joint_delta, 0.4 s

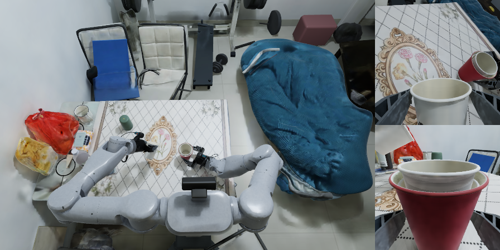R joints -24 -61 -47 -84 67 -44 -16, 387 47 54, 49 84 -22, 86 -51 0, 76. L joints 24 -3 -1 -110 -86 34 -15, 388 239 172, 38 -53 -76, -50 -81 31, 70. Camera -103 35 1315, 48 0 -88, -1 -100 -1

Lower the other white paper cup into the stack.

R500500500500500500500493 L513492508448513394497493
